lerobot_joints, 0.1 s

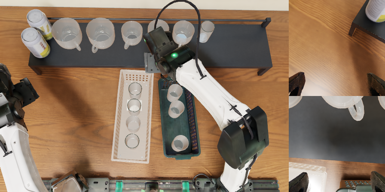R joints 33 114 98 -49 13 24, 427 -24 156, 45 4 -89, 9 -100 0, 70. L joints 30 70 60 -40 0 0, 288 426 218, 54 33 -77, 52 -85 0, 70. Camera 45 52 928, 31 -2 -95, 0 -100 3
{"right_j1.pos": 33.5, "right_j2.pos": 113.6, "right_j3.pos": 98.3, "right_j4.pos": -49.3, "right_j5.pos": 12.5, "right_j6.pos": 24.4, "right_grip.pos": 77, "left_j1.pos": 30.1, "left_j2.pos": 69.9, "left_j3.pos": 60.4, "left_j4.pos": -39.9, "left_j5.pos": 0.3, "left_j6.pos": 0.1, "left_grip.pos": 76}

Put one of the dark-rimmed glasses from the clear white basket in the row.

{"right_j1.pos": 44.7, "right_j2.pos": 109.8, "right_j3.pos": 91.2, "right_j4.pos": -49.2, "right_j5.pos": 20.2, "right_j6.pos": 40.5, "right_grip.pos": 77, "left_j1.pos": 30.1, "left_j2.pos": 69.9, "left_j3.pos": 60.4, "left_j4.pos": -39.9, "left_j5.pos": 0.3, "left_j6.pos": 0.1, "left_grip.pos": 76}
